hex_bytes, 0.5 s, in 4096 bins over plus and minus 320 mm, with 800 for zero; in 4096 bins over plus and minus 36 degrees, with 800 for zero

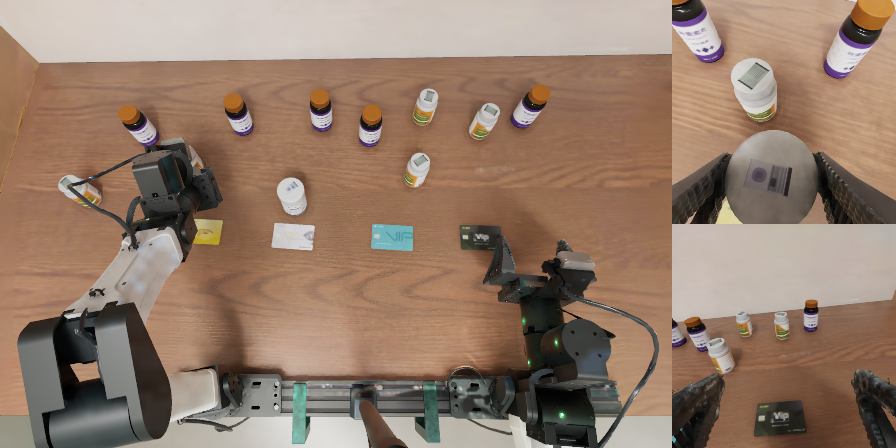R 307 616 173, 9 14 99, 99 8 -10, 94. L -294 695 333, -16 70 70, 97 0 23, 53. Camera 788, -2 94 33, 100 2 0

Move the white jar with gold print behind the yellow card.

80080080080080080000080280381C80D815807DF6
